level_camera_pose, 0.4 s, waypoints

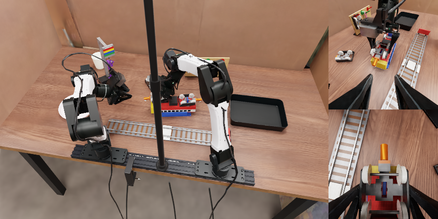R -25 810 792, -49 87 -2, -5 -1 100, 64. L -159 726 727, 83 45 33, 36 1 -93, 32. Camera 919, 0 75 66, 100 0 0
R494703448451587498495499600064 L460681432583545533536501407032

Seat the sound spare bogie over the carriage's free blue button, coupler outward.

R494706448451587496496502600023 L460681432583545533536502407032
